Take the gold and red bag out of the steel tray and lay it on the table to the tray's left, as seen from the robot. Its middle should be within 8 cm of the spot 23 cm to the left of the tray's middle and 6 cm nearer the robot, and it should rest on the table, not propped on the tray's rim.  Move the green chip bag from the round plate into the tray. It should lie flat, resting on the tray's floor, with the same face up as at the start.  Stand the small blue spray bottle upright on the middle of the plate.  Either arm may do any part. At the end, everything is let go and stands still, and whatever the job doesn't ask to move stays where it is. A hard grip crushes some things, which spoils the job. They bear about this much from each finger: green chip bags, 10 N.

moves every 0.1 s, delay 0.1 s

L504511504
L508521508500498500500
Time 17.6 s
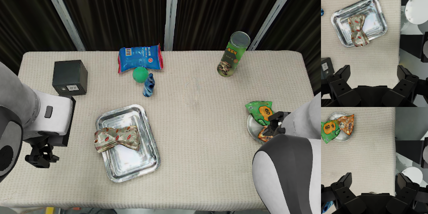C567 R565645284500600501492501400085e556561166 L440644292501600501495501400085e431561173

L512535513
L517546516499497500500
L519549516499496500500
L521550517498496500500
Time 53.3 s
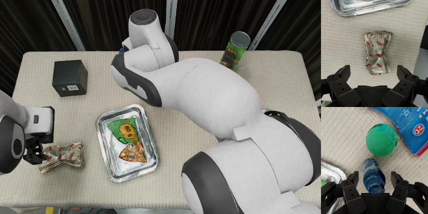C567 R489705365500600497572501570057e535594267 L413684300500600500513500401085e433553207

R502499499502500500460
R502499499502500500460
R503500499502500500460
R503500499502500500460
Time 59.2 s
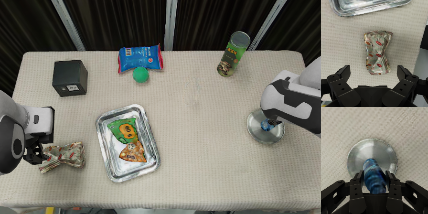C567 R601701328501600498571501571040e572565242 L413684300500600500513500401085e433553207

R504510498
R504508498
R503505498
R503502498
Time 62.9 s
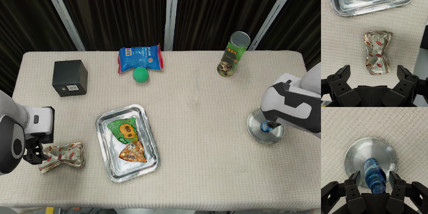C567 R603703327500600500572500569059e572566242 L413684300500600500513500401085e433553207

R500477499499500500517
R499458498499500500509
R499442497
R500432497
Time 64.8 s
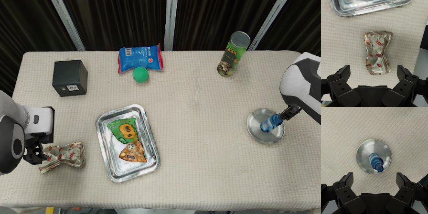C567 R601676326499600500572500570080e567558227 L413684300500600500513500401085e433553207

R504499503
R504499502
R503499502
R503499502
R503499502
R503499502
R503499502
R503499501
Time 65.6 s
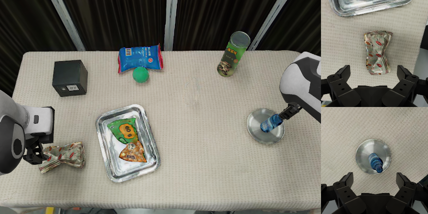C567 R602677327499600500572501570080e568558227 L413684300500600500513500401085e433553207

R503499501
R503500500
R503500499
R503500499
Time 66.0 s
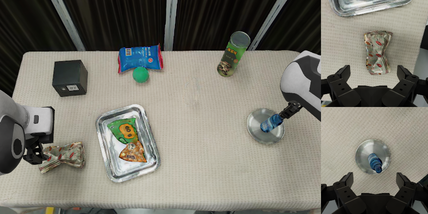C567 R602676327499600500572501570080e568558228 L413684300500600500513500401085e433553207

R502500499
R502500499
R502500499
R502500499
R502500499
R502500499
R502500499
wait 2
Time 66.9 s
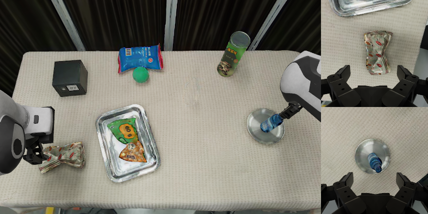C567 R602676327500600500571500570080e568558228 L413684300500600500513500401085e433553207

hold
hold
hold
hold
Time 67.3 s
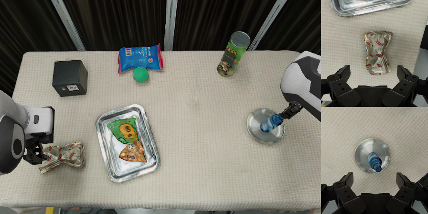C567 R603676327500600500572500570080e568558228 L413684300500600500513500401085e433553207

done
